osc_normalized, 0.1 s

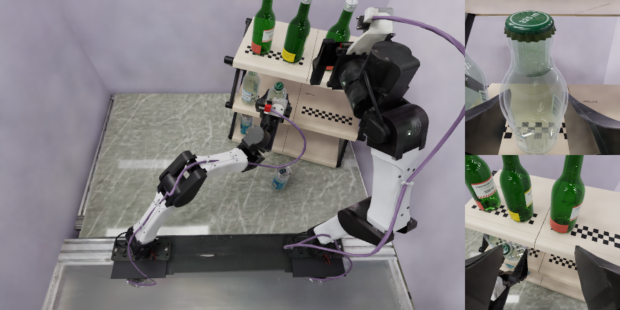R 312 -244 561, 100 0 -10, 0 -100 0, 85. L 432 -162 327, 85 -27 44, -30 -95 -1, 61. Camera -173 13 949, 51 -3 -86, -2 -100 2

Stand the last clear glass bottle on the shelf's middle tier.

[0.000, 0.000, 0.000, 0.000, 0.000, 0.000, -0.99, 0.023, -0.013, -0.087, 0.045, 0.042, 0.010, 0.53]
